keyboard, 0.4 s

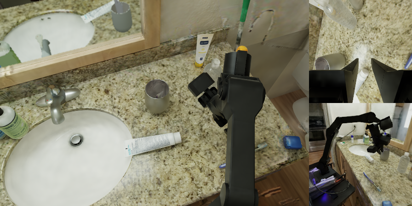R 161 603 345, -4 92 39, 63 33 -71, 25. Camera 758, 0 85 52, 100 1 0

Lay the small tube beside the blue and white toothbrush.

> a19 r4 w7 i1 q1 l1
